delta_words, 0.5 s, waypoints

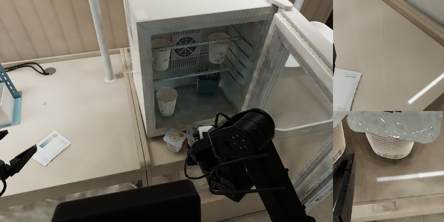R 108 681 458, -11 50 86, 99 0 12, 62. L -349 471 330, 42 20 89, 91 0 -42, 91. Camera 731, 0 74 67, 100 0 0

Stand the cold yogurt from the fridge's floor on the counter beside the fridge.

R left 7 down 20 away 45 tipaway 0 close 3 L right 0 open 1
